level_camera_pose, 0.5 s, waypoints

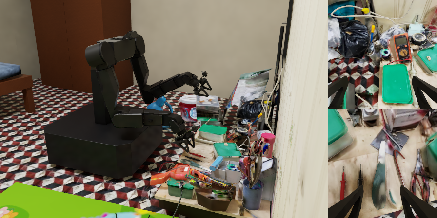R 146 774 1489, 47 82 -32, -56 0 -83, 59. L 289 567 1875, 82 53 -20, -33 16 -93, 99. Base. Camera 878, 0 34 94, 100 0 0
R536694622547582468444500417059 L572642719582553480467516407099 B500500500

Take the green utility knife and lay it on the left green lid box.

R534707625547583469444501417059
